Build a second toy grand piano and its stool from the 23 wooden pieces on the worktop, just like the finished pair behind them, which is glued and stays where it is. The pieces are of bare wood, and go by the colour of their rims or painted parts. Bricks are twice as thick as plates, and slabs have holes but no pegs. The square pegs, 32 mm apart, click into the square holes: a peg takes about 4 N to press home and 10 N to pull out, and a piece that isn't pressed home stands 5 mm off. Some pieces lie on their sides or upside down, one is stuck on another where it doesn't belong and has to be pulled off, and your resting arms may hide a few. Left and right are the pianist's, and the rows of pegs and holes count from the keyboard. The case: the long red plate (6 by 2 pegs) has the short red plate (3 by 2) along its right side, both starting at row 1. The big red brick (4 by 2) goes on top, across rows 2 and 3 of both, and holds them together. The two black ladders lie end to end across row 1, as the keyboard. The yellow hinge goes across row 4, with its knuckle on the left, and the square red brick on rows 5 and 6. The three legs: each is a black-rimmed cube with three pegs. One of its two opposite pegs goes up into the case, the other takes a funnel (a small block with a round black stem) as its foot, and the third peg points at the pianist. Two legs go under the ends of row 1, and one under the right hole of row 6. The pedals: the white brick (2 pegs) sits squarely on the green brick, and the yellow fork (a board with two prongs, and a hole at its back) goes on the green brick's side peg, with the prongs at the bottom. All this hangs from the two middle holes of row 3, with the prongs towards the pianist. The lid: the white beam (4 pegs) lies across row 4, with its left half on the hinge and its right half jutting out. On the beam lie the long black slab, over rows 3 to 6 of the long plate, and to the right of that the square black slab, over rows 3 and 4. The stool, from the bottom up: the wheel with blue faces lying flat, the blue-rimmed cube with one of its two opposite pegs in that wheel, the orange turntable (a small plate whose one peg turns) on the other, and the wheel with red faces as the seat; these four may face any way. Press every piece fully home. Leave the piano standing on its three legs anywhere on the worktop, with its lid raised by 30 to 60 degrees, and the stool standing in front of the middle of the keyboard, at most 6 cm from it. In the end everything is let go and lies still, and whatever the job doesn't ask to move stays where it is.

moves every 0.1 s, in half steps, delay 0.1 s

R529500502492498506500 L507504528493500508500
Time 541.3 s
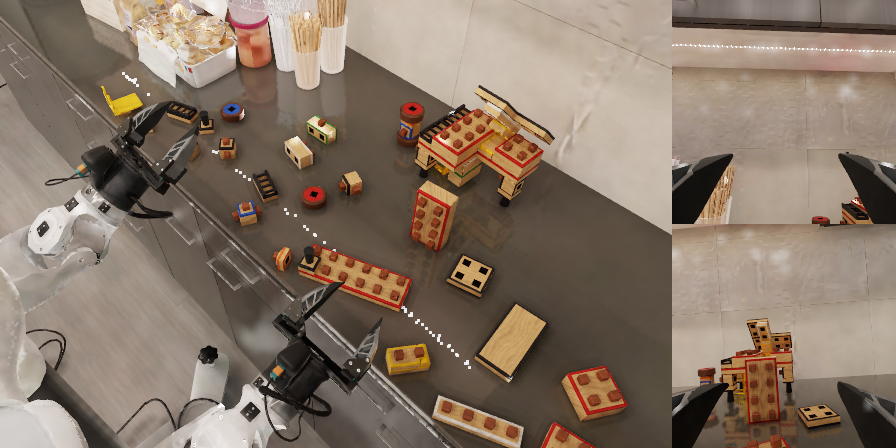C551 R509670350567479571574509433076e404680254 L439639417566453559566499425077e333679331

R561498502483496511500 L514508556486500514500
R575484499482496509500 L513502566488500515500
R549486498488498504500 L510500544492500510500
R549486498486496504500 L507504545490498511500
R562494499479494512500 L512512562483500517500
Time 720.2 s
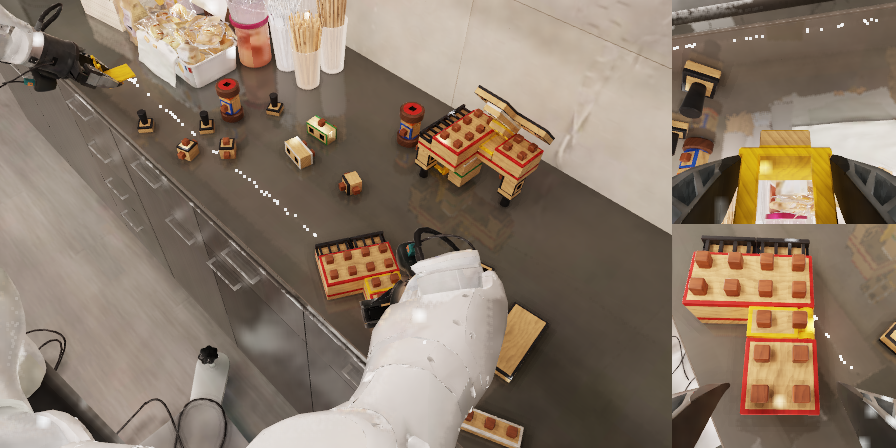C551 R523685357488587549597499525074e498591263 L380678498558570542442500581051e327591404

L560472487
L571488480499498497490
L546490491
L546498489e520488505
L559502489500498500490e525488507
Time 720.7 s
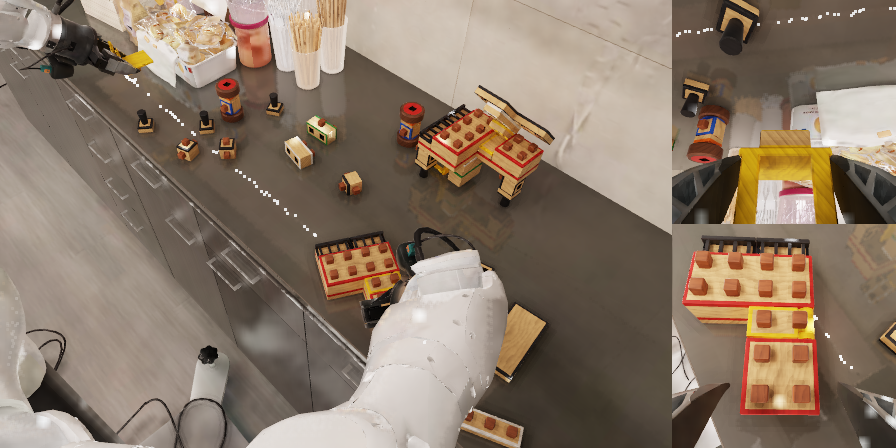C551 R523685357488587549597499525074e498591263 L393671495557570543439500580051e331583403

L573498485502498501490
L546502489
L549502488500498500490
L559502489
L576498484499500497490
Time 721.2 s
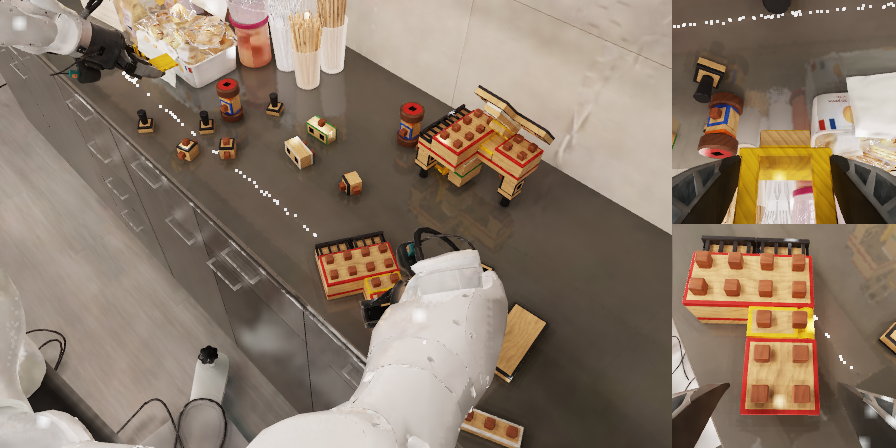C551 R523685357488587549597499525074e498591263 L407671493555570545437499578051e337582405

L548500489
L546500489500498500490
L559502489
L576498484501498498490
L548500489
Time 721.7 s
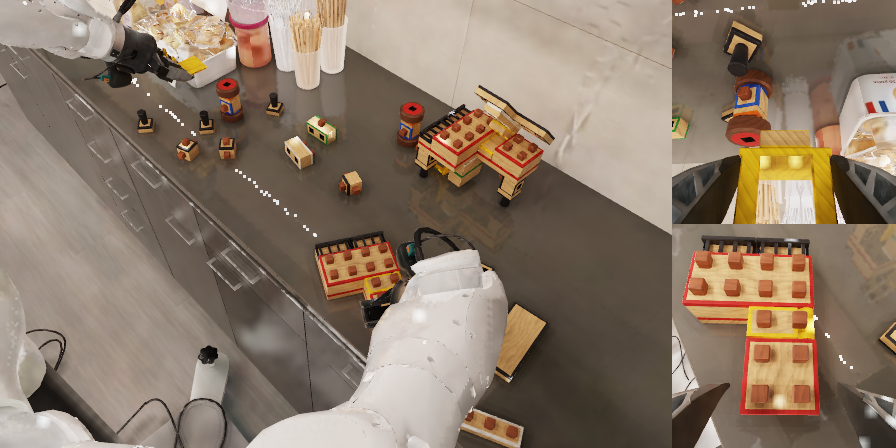C551 R523685357488587549597499525074e498591263 L423671490555570546436500576051e343582407

L548500489
L558502491500498500490
L572496487501498498490
L548496491
L547498493502498501490
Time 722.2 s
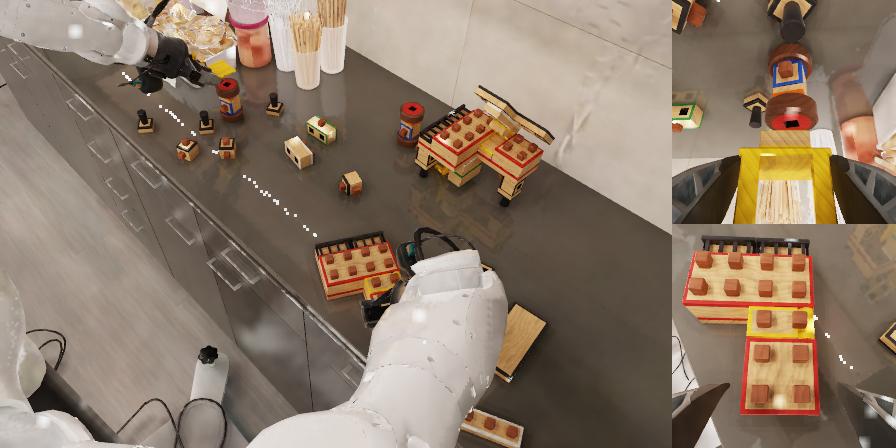C551 R523685357488587549597499525074e498591263 L438671487555569547434500576051e353581410

L560502493502496501490
L575498486501498498490
L547498493
L547498493
L560500493503496499490
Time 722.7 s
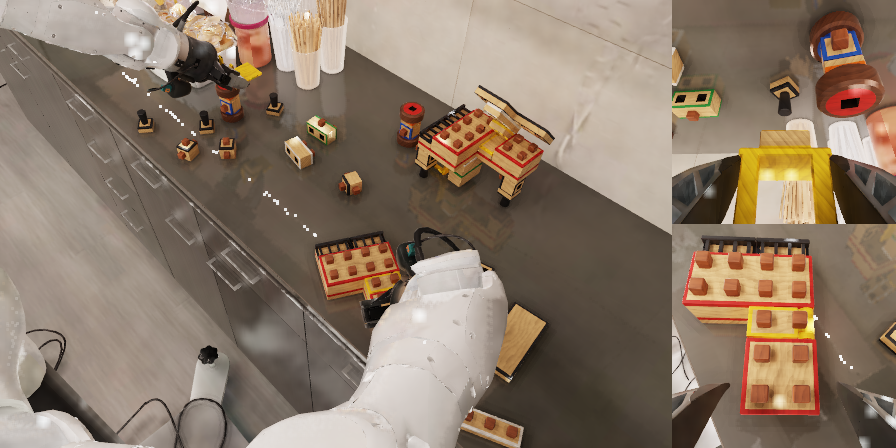C551 R523685357488587549597499525074e498591263 L451671484554569549433500574051e363582411

L574496488
L548498491
L545498493500498500490
L558500493500494500490
L575496486
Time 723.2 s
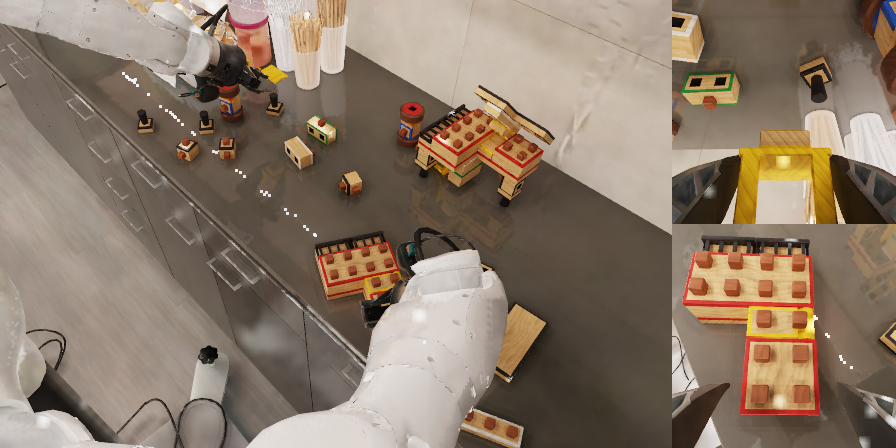C551 R523685357488587549597499525074e498591263 L466671482552568551431500572051e374583411

L547498493e529516502
L546500495501498498490e529518502
L560502493
L573500485501498498490
L547498493
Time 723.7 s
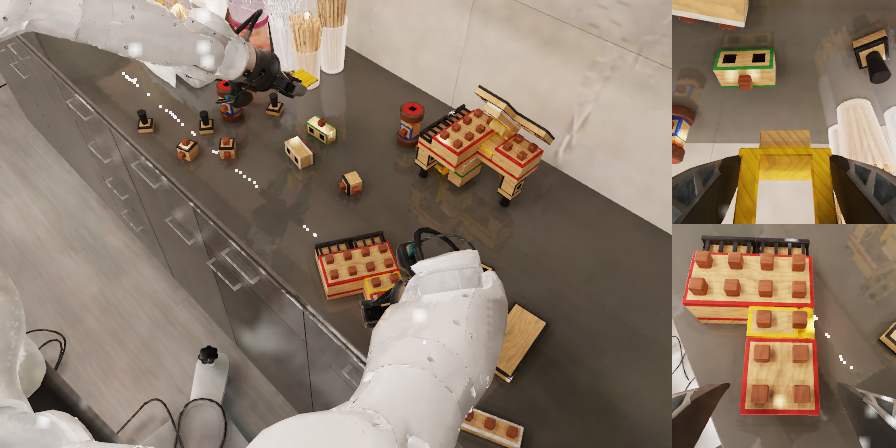C551 R523685357488587549597499525074e498591263 L482672479552568552429500571051e386588410

L537520496503498499490
L537540498502496501490
L539546491
L530526498501498498490
L514524503
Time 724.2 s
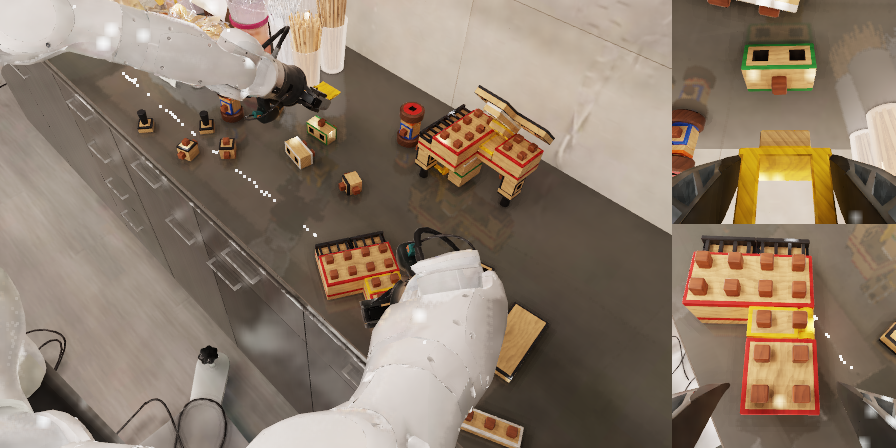C551 R523685357488587549597499525074e498591263 L492679477551568553428500570051e396595409

L503526503
L500528500
L500522500
L499516502
L501514504
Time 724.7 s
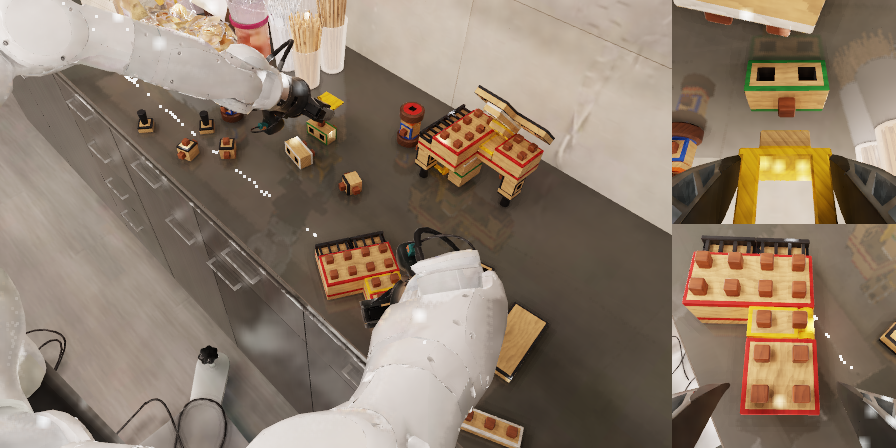C551 R523685357488587549597499525074e498591263 L493685476551567553428500569051e399599409

L501514503
L499514502
L499514502
L499510502
hold
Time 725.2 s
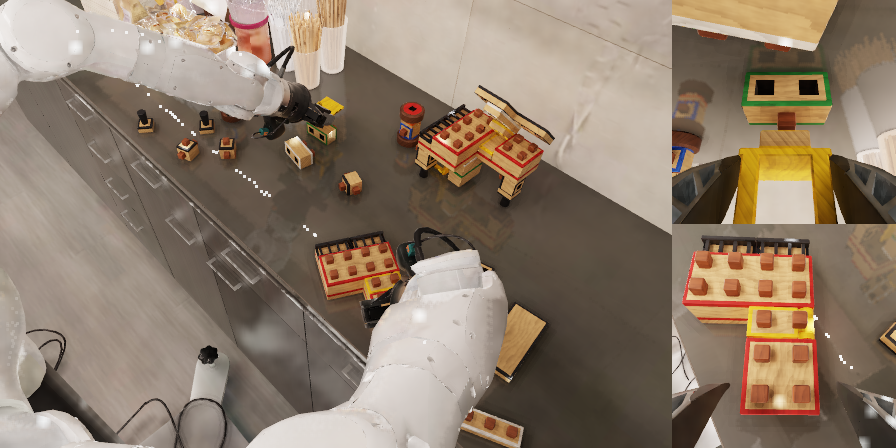C551 R523685357488587549597499525074e498591263 L493688476551567553428500569051e400601409

hold
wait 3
L497502501497498503490
L496504499494498504490
L500502500
L501504498
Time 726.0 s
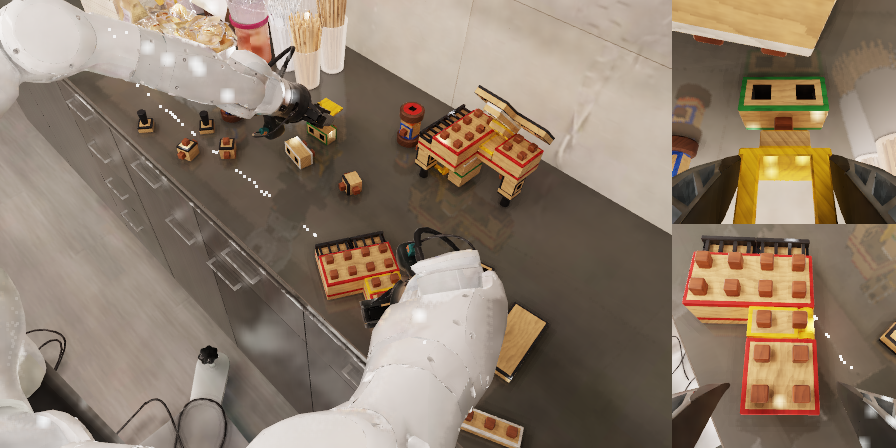C551 R523685357488587549597499525074e498591263 L493689477550569553427500569051e400602409

L501506498
L501508498
L503508499
L503508499
L499514496
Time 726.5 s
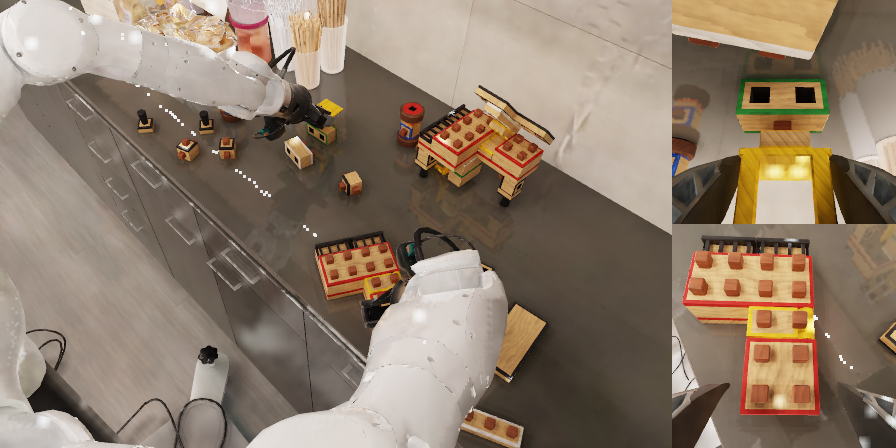C551 R523685357488587549597499525074e498591263 L493690477550569553427500568051e401603409

L498520493497500503490
L494522492496500505490
L493526489496500505490
L491528488494500504490
L489530488494500504490
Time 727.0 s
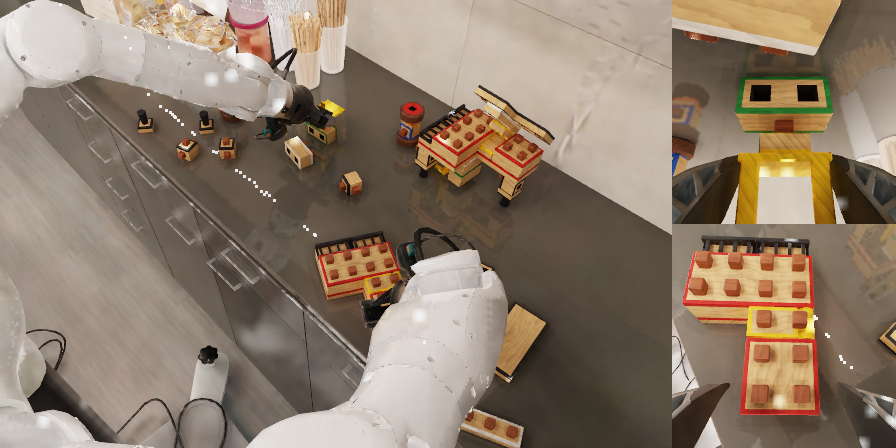C551 R523685357488587549597499525074e498591263 L494690478550568554427500568051e401604409

L488532485494500506490
L488534485494500506490
L488532485494502506490
L489526488496502505490
L493516491
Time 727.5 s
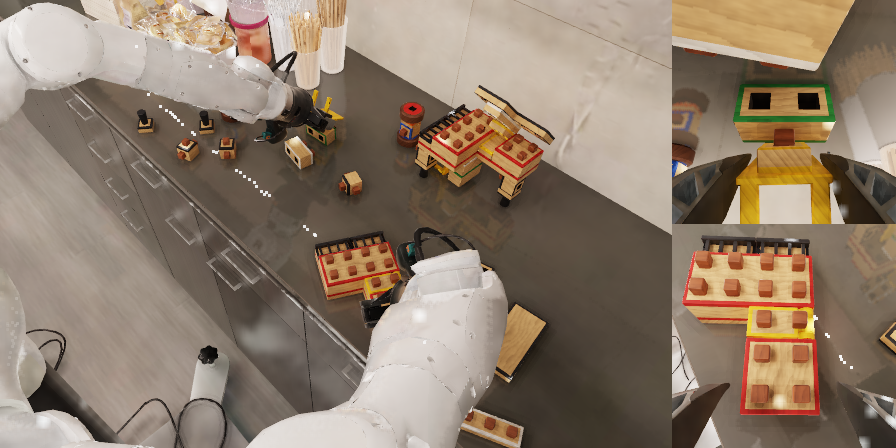C551 R523685357488587549597499525074e498591263 L493692477550569553427500568050e401605409

L496510494497500503490
L498506495
L497504497498500499490
L497504497
L497504497
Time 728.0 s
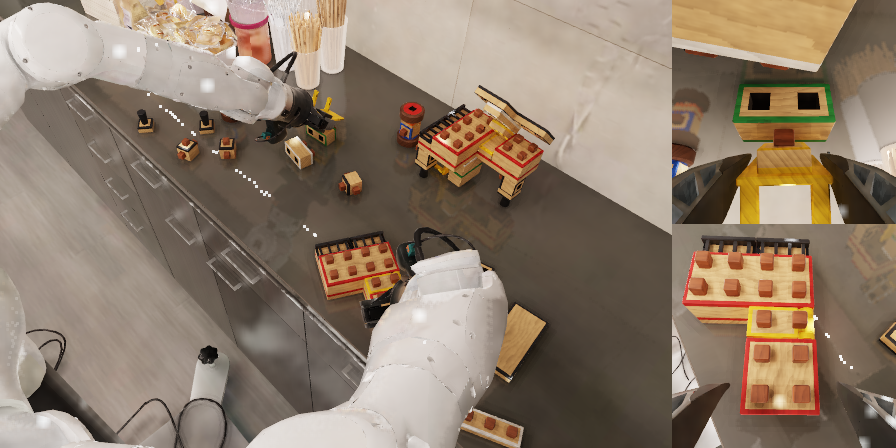C551 R523685357488587549597499525074e498591263 L494692477550568553427501569050e401605409

L497504497
L497504497
L497504497
L497504497
L499504497
L498504499
hold
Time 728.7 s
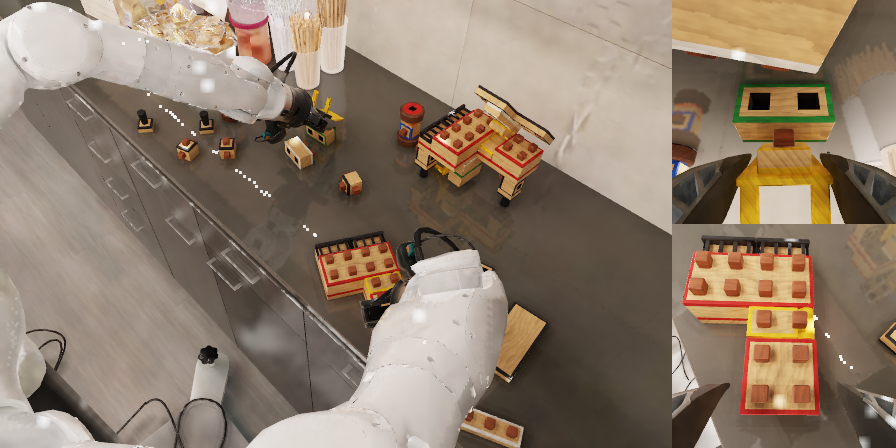C551 R523685357488587549597499525074e498591263 L493692477550569552427501569050e401605409

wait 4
L497502497499500502490
L496500494
L494504494499500504490
L496508494
L497510497
L495512496497500503490
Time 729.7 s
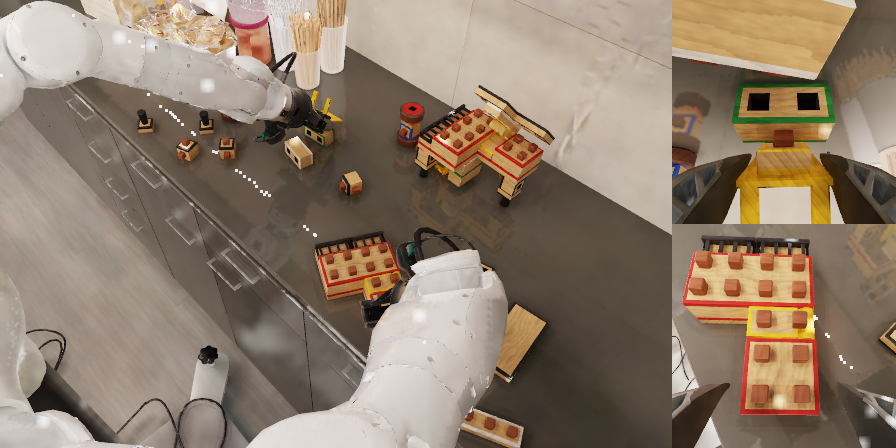C551 R523685357488587549597499525074e498591263 L493693477549570552427500569050e401604409

L494516494
L494520494
L493522491
L491526490
L491526490496500505490
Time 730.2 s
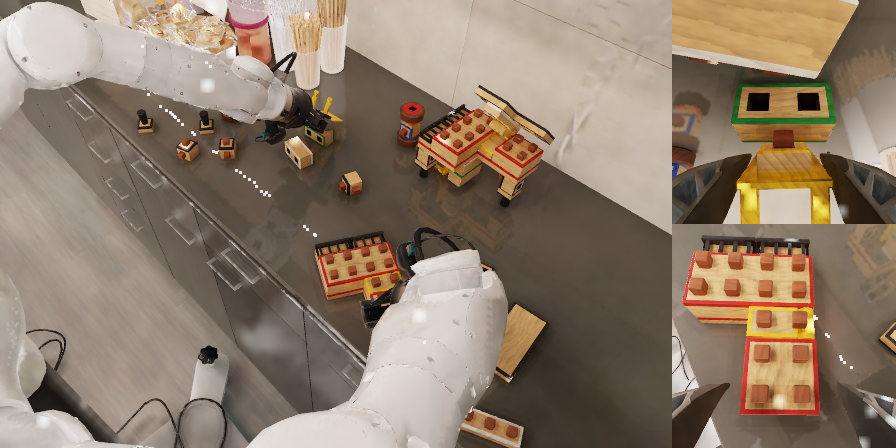C551 R523685357488587549597499525074e498591263 L493693477549569552427501568050e401605409

L491524490496502505490
L494516494499502504490
L497508497499500502490
L499502497500500500490
L502498501
hold
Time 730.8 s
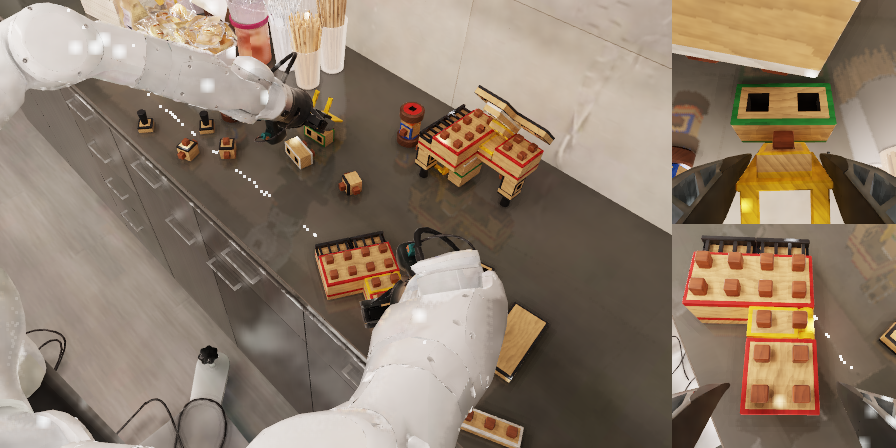C551 R523685357488587549597499525074e498591263 L493693477549570552427501568050e401605409

hold
hold
hold
L500498500503500499516
L500498500503500499516
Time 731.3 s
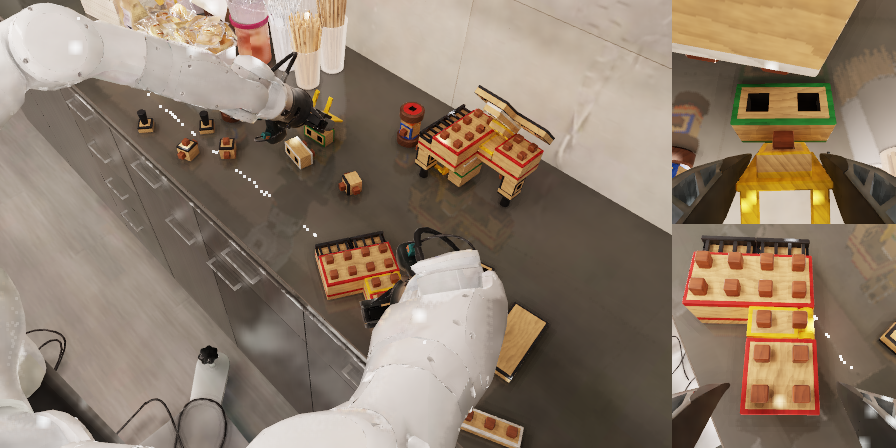C551 R523685357488587549597499525074e498591263 L493693477549570552427501568050e401605409

L500498500500500500512
L502492505
L503492503
L504494501
L502496501
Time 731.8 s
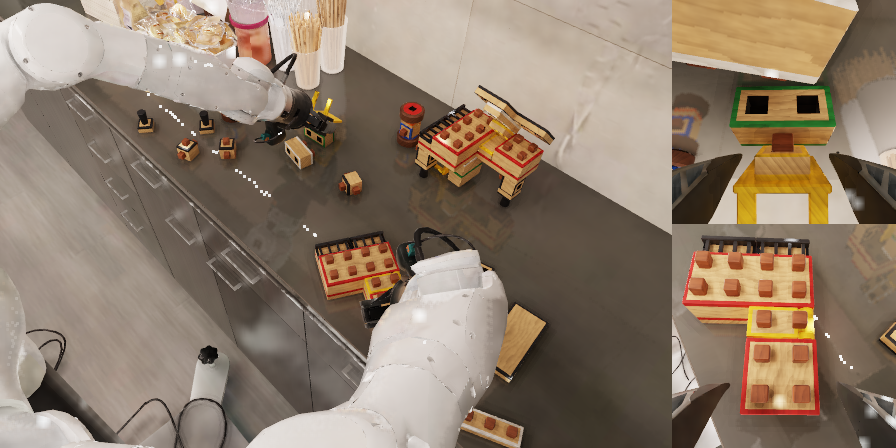C551 R523685357488587549597499525074e498591263 L493693477549570552427500568063e401604409

L493476491
L483456481
L476450477
L473458476
L484478486
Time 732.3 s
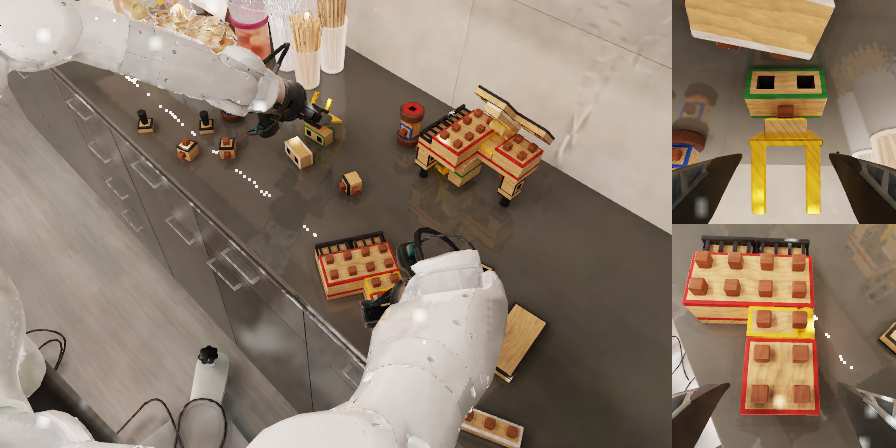C551 R523685357488587549597499525074e498591263 L490684473550569552427501568063e397597409

L493496495
L496504501
L497502503
L497502503
hold
hold
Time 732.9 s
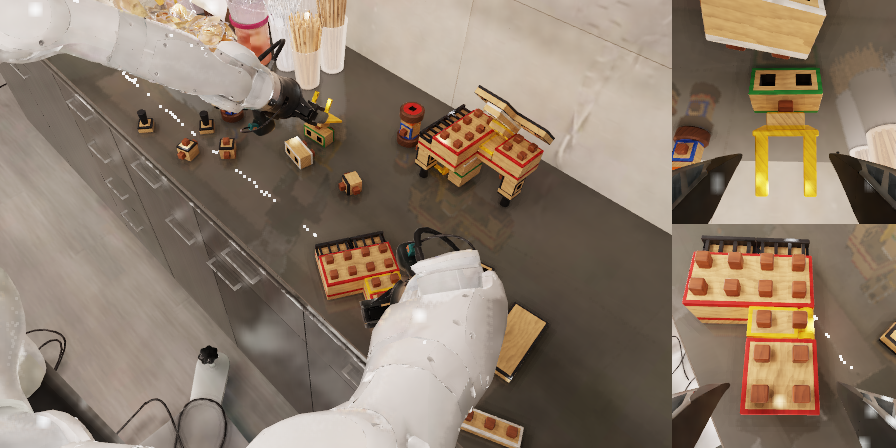C551 R523685357488587549597499525074e498591263 L489682472550569552427501568063e395594409

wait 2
L508502507487500512500
L517504517477498524500
L528500518476498521500
L519512513479498518500
L511508510488498511500
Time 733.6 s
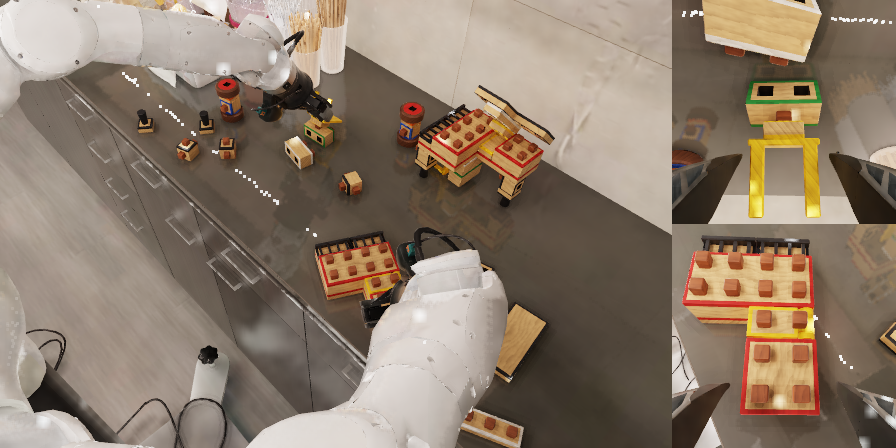C551 R523685357488587549597499525074e498591263 L490686474536585539427500568063e403601407

L512502508
L511506506
L506514500
L506514500
L506512500497500501500
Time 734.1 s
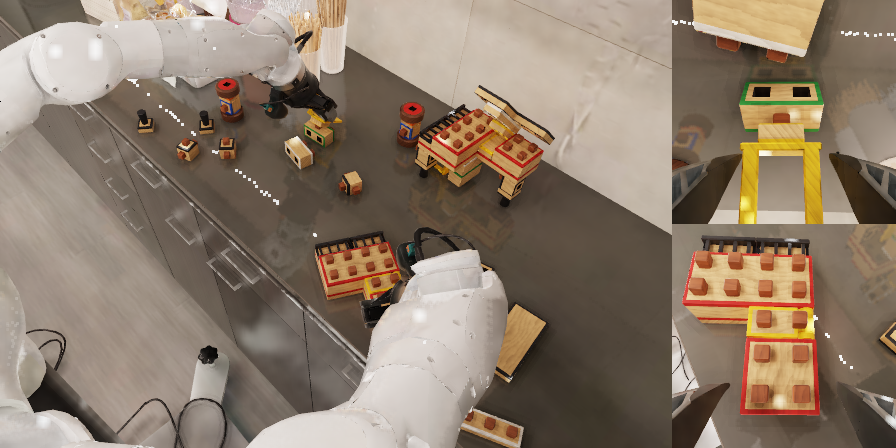C551 R523685357488587549597499525074e498591263 L491689476533587537426500567063e409609404

L506514500
L508506501
L504502499500500500460
L503500499500502500460
L503500497500502500460
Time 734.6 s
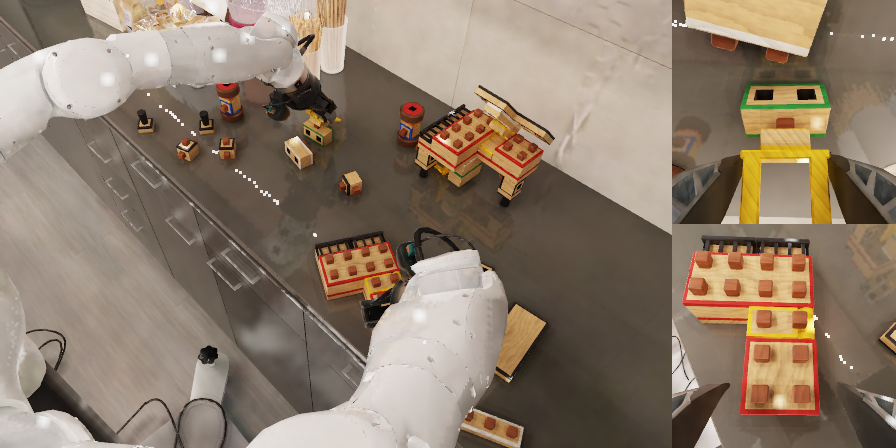C551 R523685357488587549597499525074e498591263 L492691476533587536426500567051e411614403

L501500496500500500460
L501502498500500500460
hold
hold
hold
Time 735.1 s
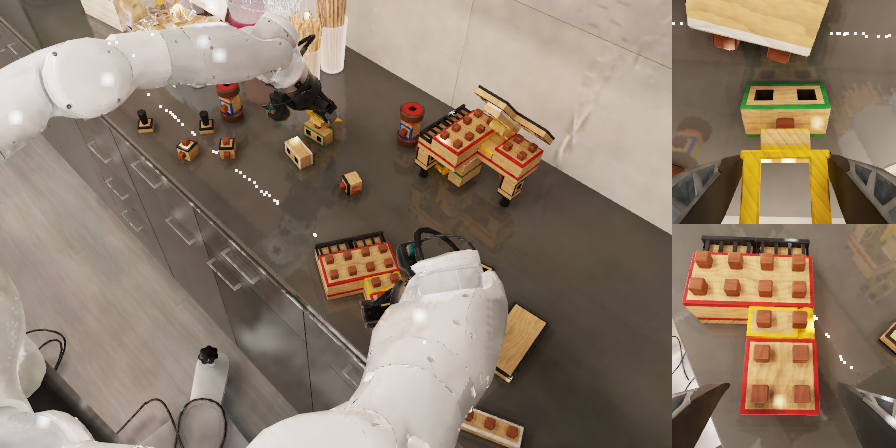C551 R523685357488587549597499525074e498591263 L492691476533587536426500568051e410613403

hold
L501496498503500497490
L501490498506500494490
L495488496515500486490
L495488496522500480490
L488498487522502480490
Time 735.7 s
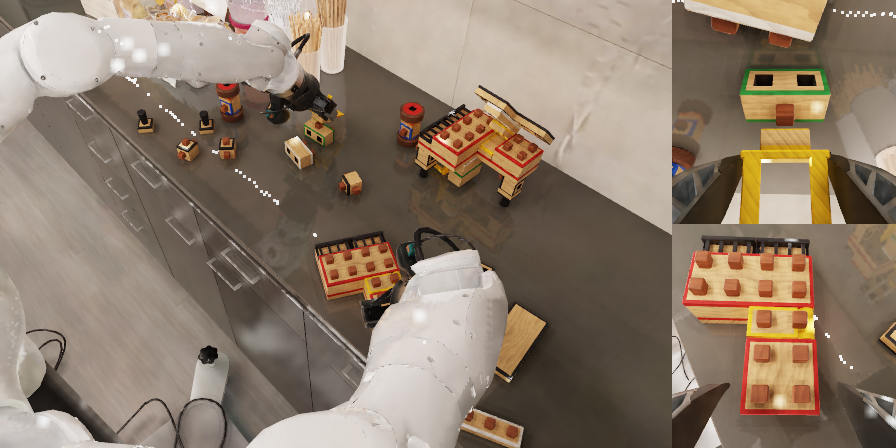C551 R523685357488587549597499525074e498591263 L493688477540580545426500567051e406605406

L489500488524502479490
L489500490524500479490
L491500490524500479490
L492500493521500482490
L491502495516500484490
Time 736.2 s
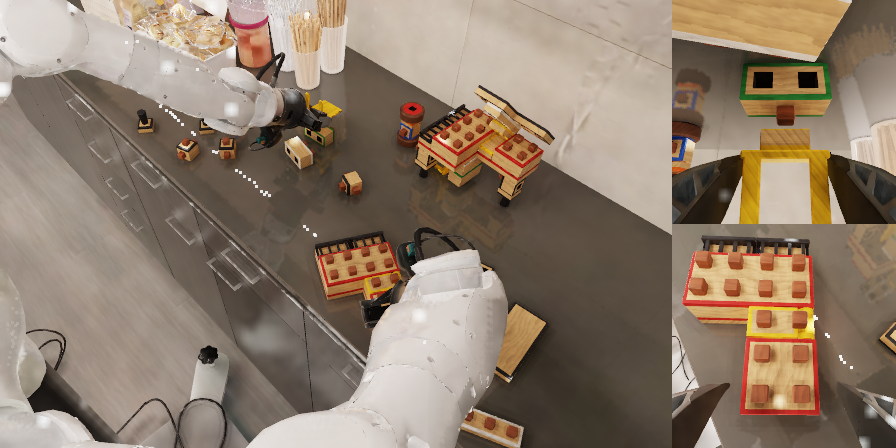C551 R523685357488587549597499525074e498591263 L492687475555557561426500567051e398599410

L494504498507500492490
L496504501
L499496504
L499496504
L499496504
L501496504
L499496502
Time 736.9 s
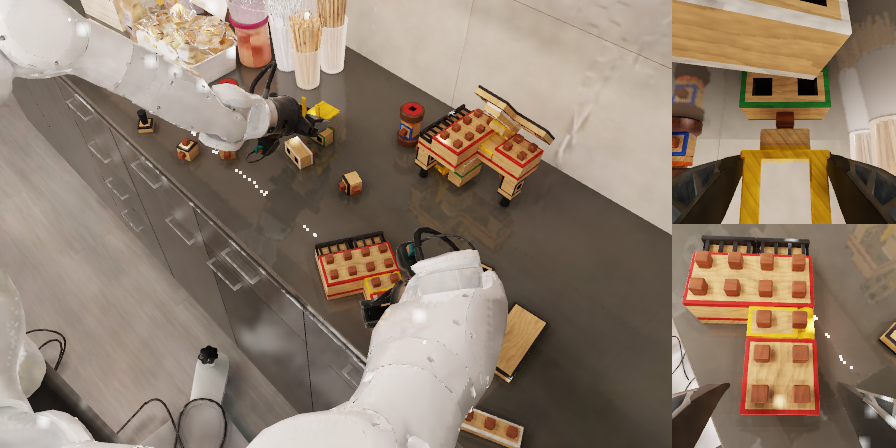C551 R523685357488587549597499525074e498591263 L491687474558551563426500568051e397600410

hold
hold
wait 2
L501502503
L502504501
L503506499503500499490
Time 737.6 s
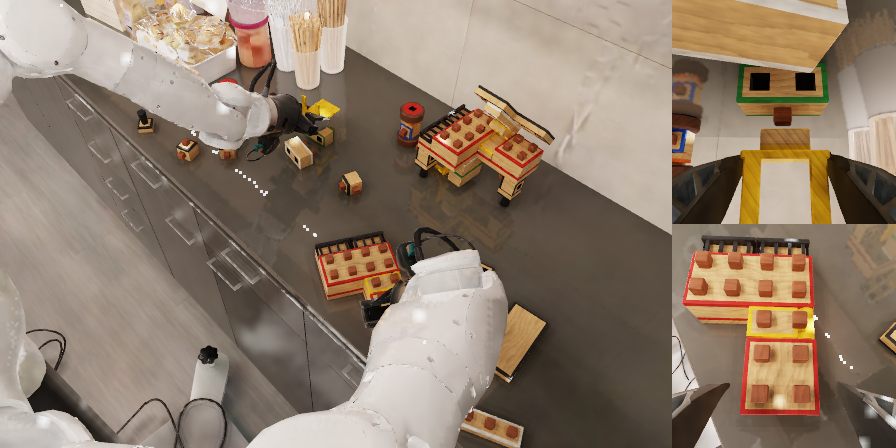C551 R523685357488587549597499525074e498591263 L491687475558551564426500567051e397600410

L503508497
L501508498
hold
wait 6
L503500499500502500490
L503502499
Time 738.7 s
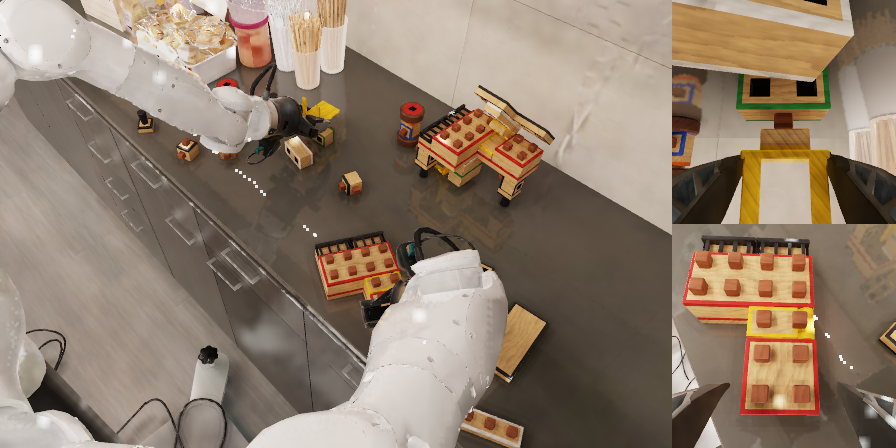C551 R523685357488587549597499525074e498591263 L491688475558550564426500567051e398601410

L500504500
L500508500
L500510500
L500506500
hold
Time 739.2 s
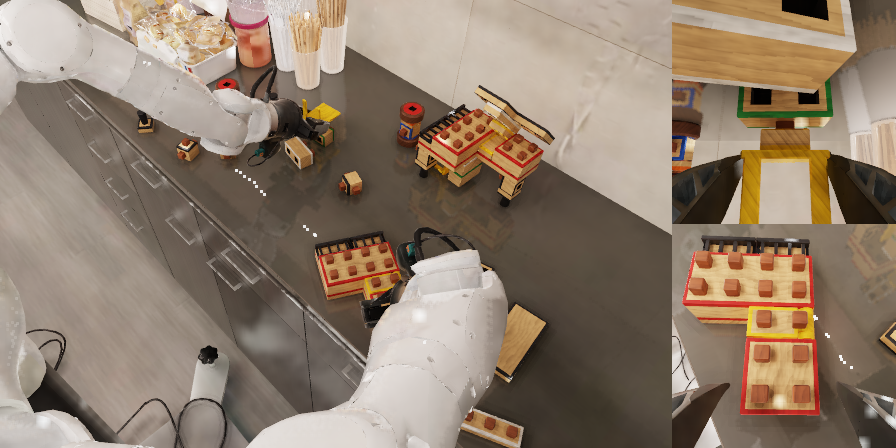C551 R523685357488587549597499525074e498591263 L491689475558550564426500568051e398602410

hold
hold
L499504497
L497510497497500501490
L495516496
L495516496
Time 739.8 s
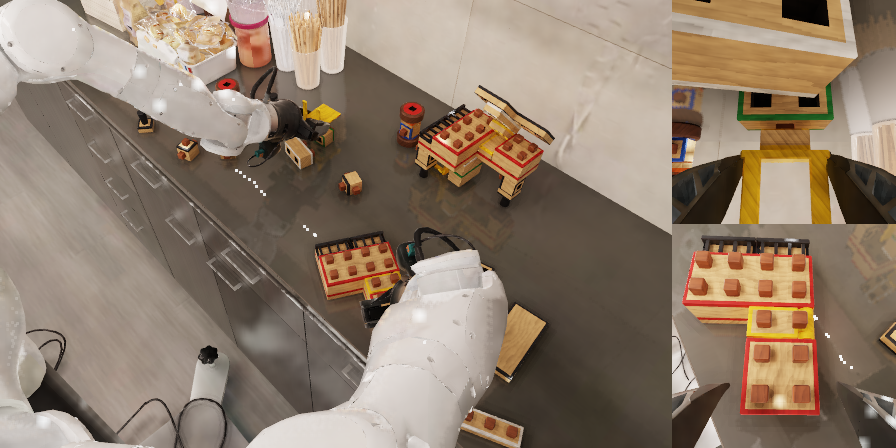C551 R523685357488587549597499525074e498591263 L491690475559550563427500568051e398603410

L496518494497500503490
L494520494
L494520494
L494520494
L494520494
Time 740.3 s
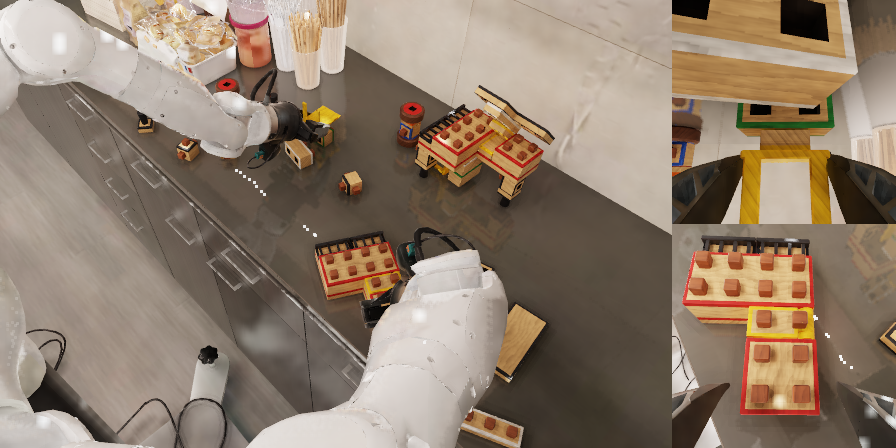C551 R523685357488587549597499525074e498591263 L491691475559550563427500568051e398603410

L494520494
L496514494
L497506497499500502490
L499502497
L501498498
hold
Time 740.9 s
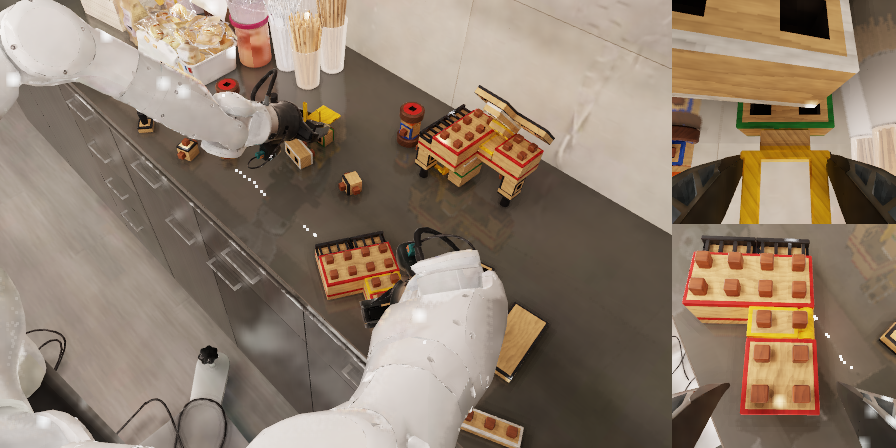C551 R523685357488587549597499525074e498591264 L491691475559550564427500568051e398603410

hold
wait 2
R497480509503492510500 L501478498501502498490
R495460520509482518500 L501456498499504496490
R501448528512480519500 L506448477497518490490
R501450526512480521500 L511458451496530486490
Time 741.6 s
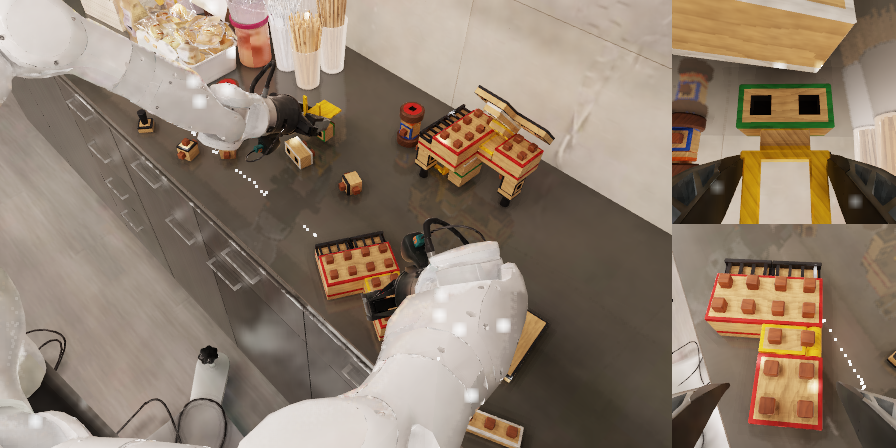C551 R522680360476583551594507534074e498592267 L492685473562550561430502571051e396600411

R501450528514480520500 L509474438495534485490
R503450527514482520500 L511484432494534487490
R505470517509490512500 L506490460496518492490
R504470518511490510500 L506490460495518490490
R494456523515484518500 L512484441495528485490
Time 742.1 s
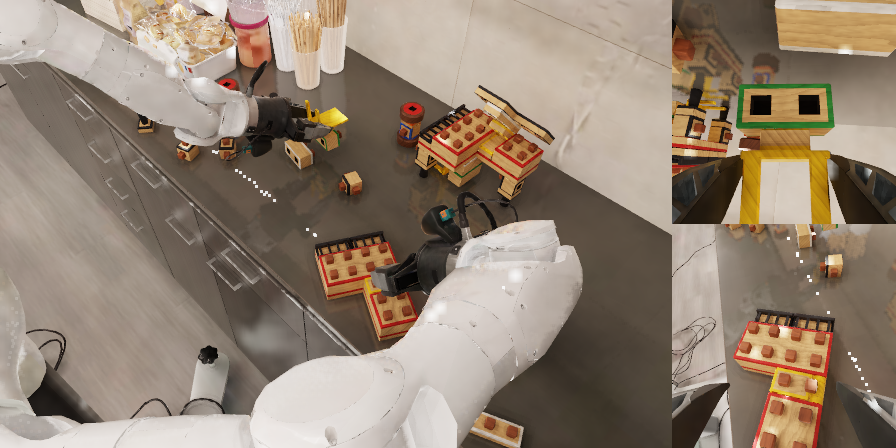C551 R521668365455571553585517549074e500596276 L495680459580544540451511586051e387596413

R502470520511490512500 L506490460497520490490
R502472518511490510500 L508488458497520490490
R497458520517484517500 L512484441496528486490
R502470518511490510500 L508490460497520490490e481514510
R506494506 L508492458496520492490e484518509
